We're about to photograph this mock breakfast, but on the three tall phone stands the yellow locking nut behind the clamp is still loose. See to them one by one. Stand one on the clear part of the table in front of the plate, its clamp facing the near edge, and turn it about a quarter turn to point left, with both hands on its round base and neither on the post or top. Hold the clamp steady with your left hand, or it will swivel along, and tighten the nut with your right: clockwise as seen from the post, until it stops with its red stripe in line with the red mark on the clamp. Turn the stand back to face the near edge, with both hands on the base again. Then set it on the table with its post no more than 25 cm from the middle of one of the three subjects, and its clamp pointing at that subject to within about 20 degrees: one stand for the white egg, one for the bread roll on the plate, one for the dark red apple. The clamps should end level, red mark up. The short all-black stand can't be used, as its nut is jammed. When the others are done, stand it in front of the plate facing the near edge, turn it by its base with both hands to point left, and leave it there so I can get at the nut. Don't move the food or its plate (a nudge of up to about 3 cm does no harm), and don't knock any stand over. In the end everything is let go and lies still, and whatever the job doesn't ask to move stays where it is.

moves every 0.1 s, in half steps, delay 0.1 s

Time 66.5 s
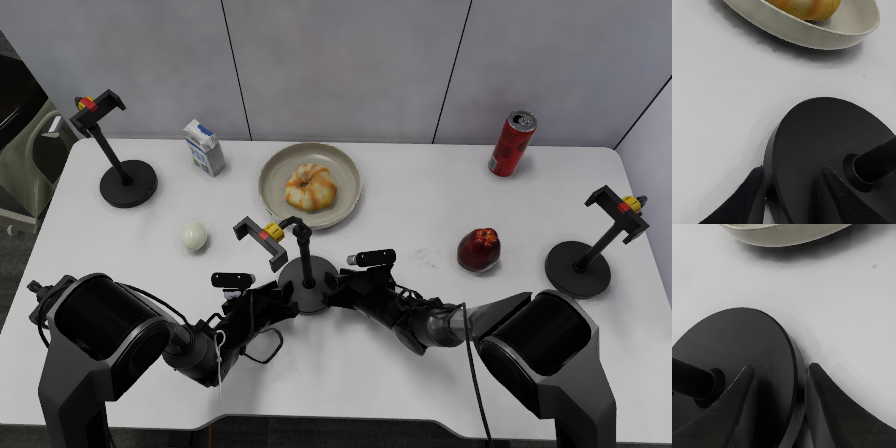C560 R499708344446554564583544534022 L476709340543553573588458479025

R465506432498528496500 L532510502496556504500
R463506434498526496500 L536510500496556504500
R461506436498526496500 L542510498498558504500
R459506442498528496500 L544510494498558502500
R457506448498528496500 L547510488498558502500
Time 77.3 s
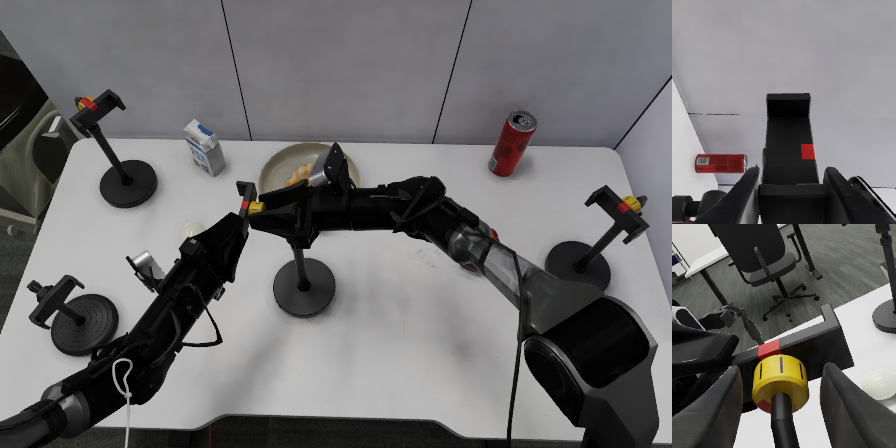C560 R472646340402517509515536592038 L467646336547499588500400499030

R500508504603502483500
R496506502603504483500
R498508502603504483500
R498508502572504489483
R498508502540502492483
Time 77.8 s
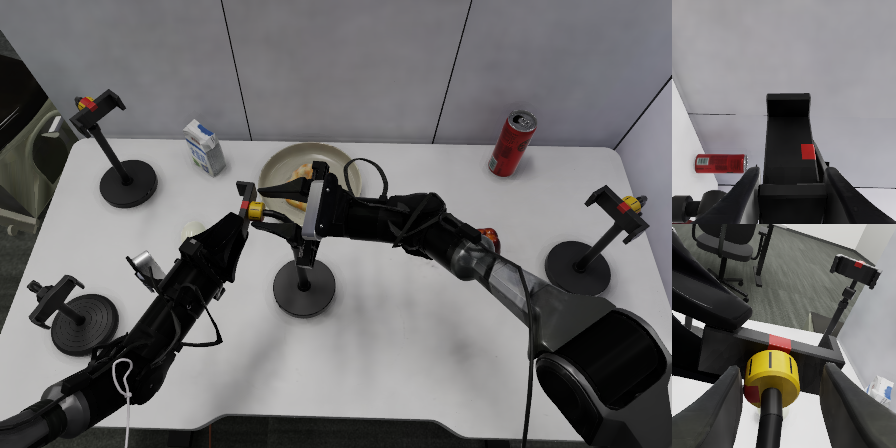C560 R472646340404517522514463592034 L467646336547499588500400499030

R498506504476502503491
R500506504428502511494
R500506504395500515494
R500506504381500518494
R500506502377498520504
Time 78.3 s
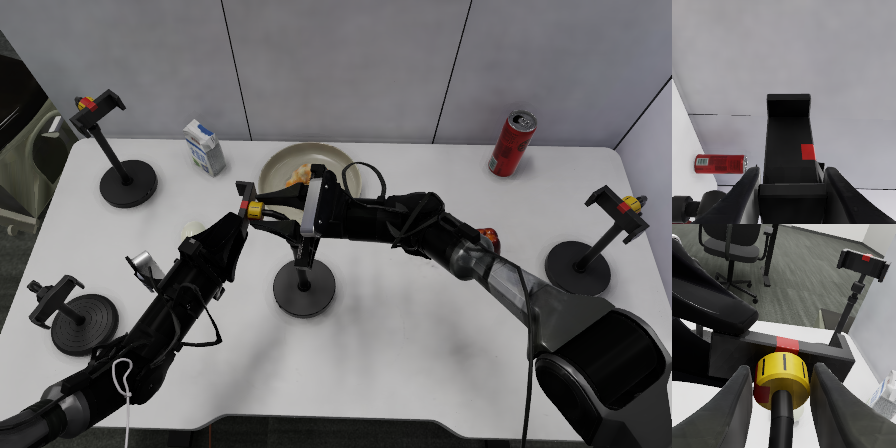C560 R472646340403519518515484598027 L467646336547499588499400499030

R498504502379498520500
R498504502411498514514
R498506502444500509510
R498506502472500505505
R500508502484498503500
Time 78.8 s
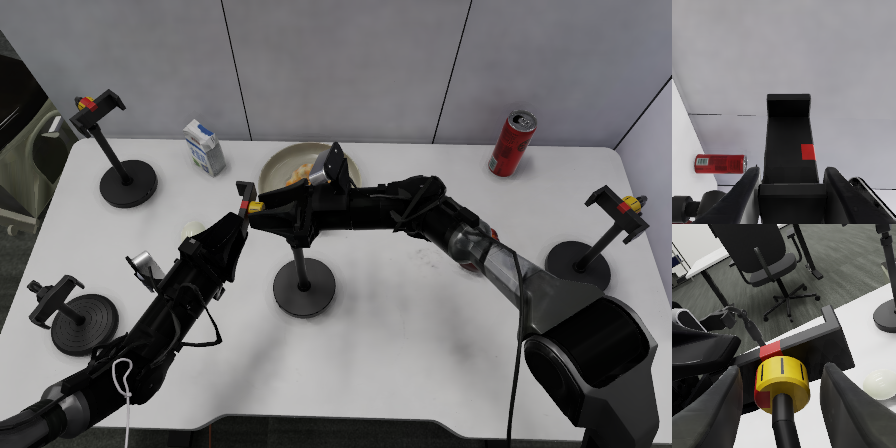C560 R472645340402517508515543589038 L467646336547499588499400499030

R500510502488498503500
R500510504490498502500
R498510504490498500500
R498508502492500500500
hold
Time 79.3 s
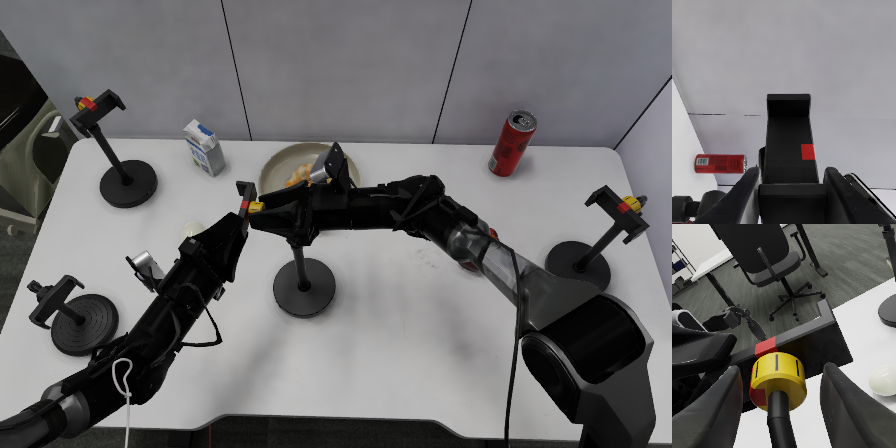C560 R472646340402516507514547587038 L467646336547499588499400499030

hold
R500502500536500494500
R500502500572502489500
R500502502601502483500
R500498502611504481500
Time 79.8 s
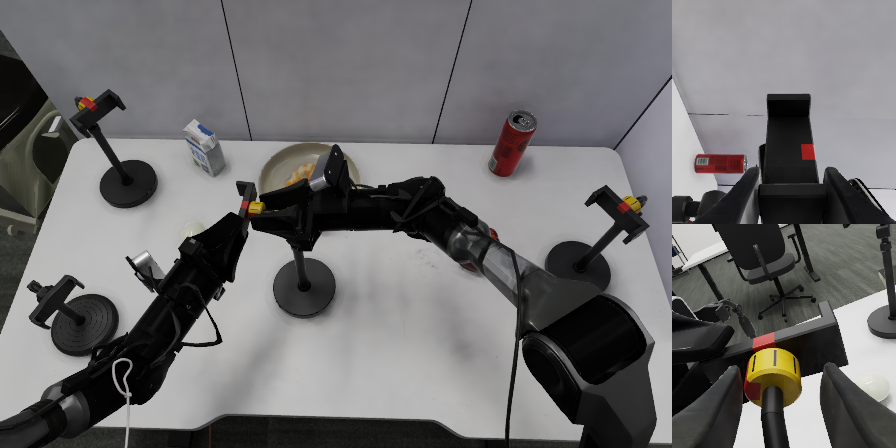C560 R472647341402517510514528595038 L467646336547499588499400499030

R498496500615504480500
R500500502615506480500
R500500500581504486483
R500498500550504492483
R502496500484504501491
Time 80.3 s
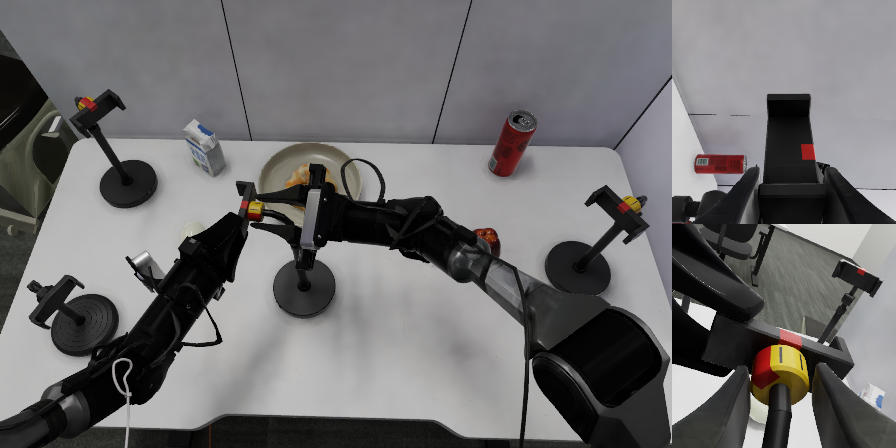C560 R472647341404516522513458590028 L467646336547499588499400499030

R502496500436502507494
R502496500402502513494
R502496500391500515494
R502496500389500517504
R502494502389500517500
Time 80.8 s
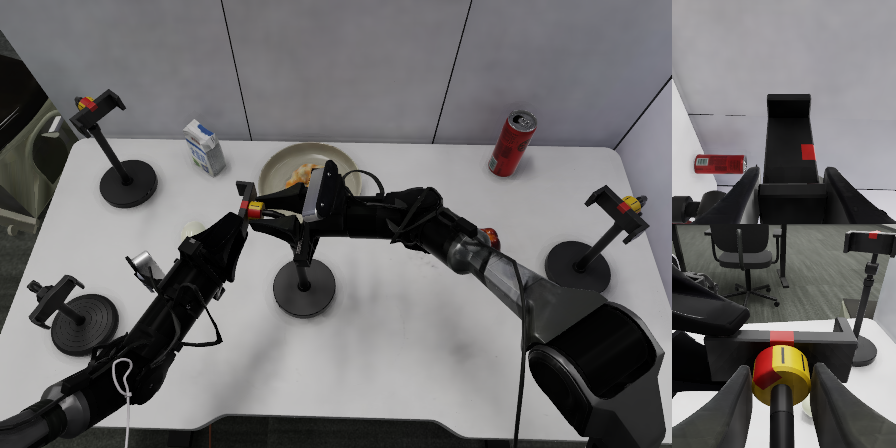C560 R472647340403519514515506599027 L467646336547499588499400500030

R502494502422500512514
R502494504454502506511
R502496506520502497505
R500500502568502489500
R500502502599502483500
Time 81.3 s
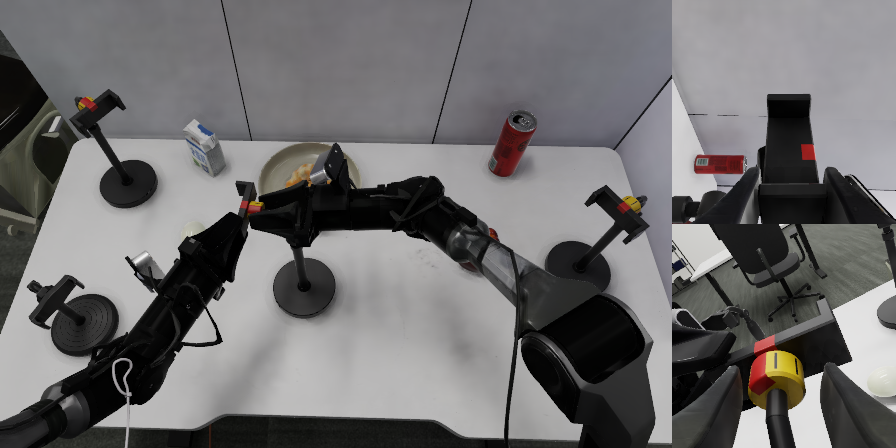C560 R472647340402516508514540590038 L467646336547499588499400500030

R502500502611504481500
R500496500615504480500
R500498500615506480500
R500498500581504486482
R500498498550504490482
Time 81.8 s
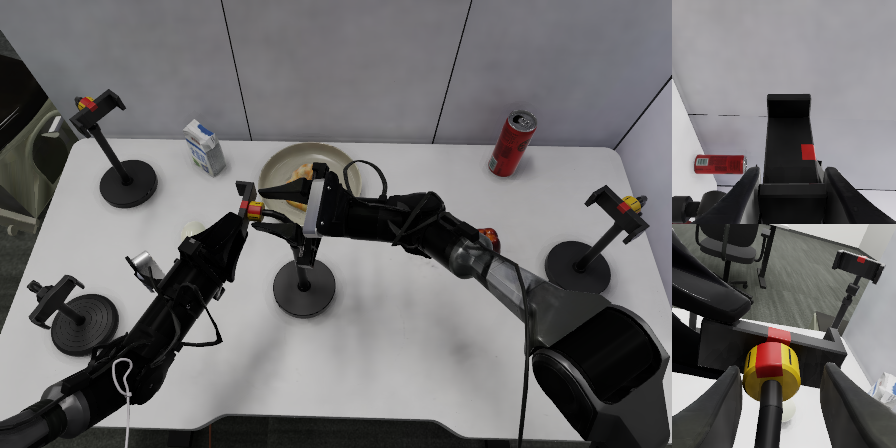C560 R472647341404517521514466593034 L467646336547499588499400500030

R500496500484504501492
R500496500436502507494
R500496500402502513494
R500496500391500515494
R500496500389500517504
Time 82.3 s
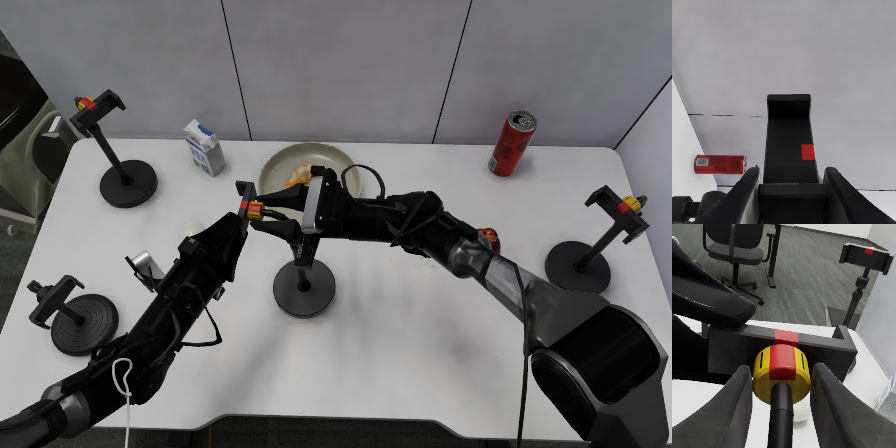C560 R472647340403518517515490598028 L467646336547499588499400500030

R500494500391500517490
R502494502415502514490
R502496502440502509504
R502496504462504506514
R502496504472504505510
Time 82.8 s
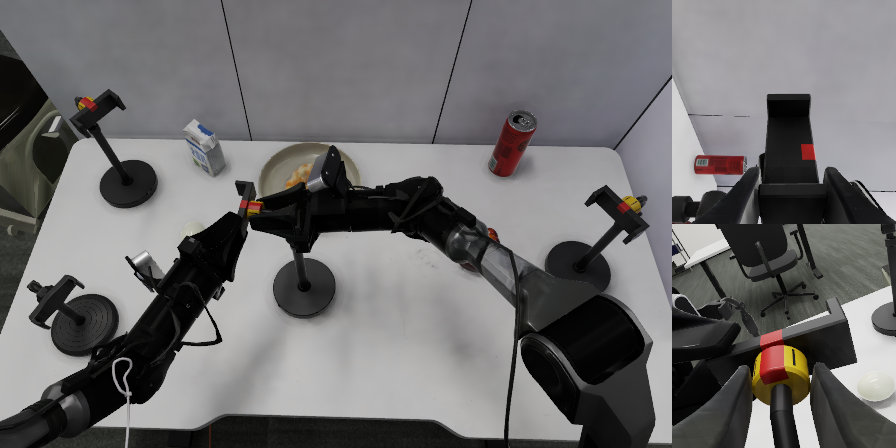C560 R472647340402517507513540591030 L467646336547499588499400500030

R502496504488502503505
hold
hold
hold
hold
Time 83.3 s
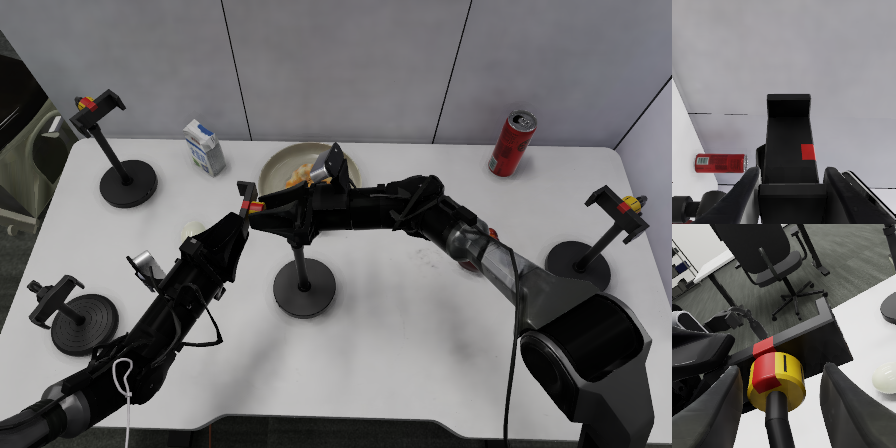C560 R472647340402516507514548586038 L468646336547499588499400499030

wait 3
R516498499500500500508 L498500500500498500531
R532496498500500500508 L498500500500498500531
R544494496516502497500 L489504479502500502520
R546492490534502494500 L478508459500500504500
R545490486548502492500 L486522449503506516500
